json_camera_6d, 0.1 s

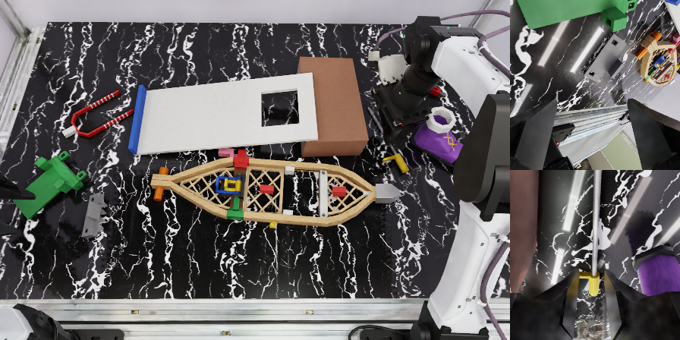R 297 -77 807, -8 36 93, 94 -29 19, 26. L -417 71 655, 47 5 88, 57 -78 -26, 75. Camera 724, 1 -45 -89
{"right": {"position": [0.297, -0.077, 0.807], "rotation": [-0.339, -0.886, 0.315, 0.938, -0.290, 0.191], "gripper": 0.026}, "left": {"position": [-0.417, 0.071, 0.655], "rotation": [-0.675, -0.625, 0.391, 0.571, -0.779, -0.259], "gripper": 0.075}}

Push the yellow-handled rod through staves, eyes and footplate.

{"right": {"position": [0.292, -0.108, 0.809], "rotation": [-0.294, -0.933, 0.208, 0.952, -0.268, 0.146], "gripper": 0.025}, "left": {"position": [-0.415, 0.062, 0.653], "rotation": [-0.421, -0.889, 0.183, 0.729, -0.451, -0.515], "gripper": 0.075}}
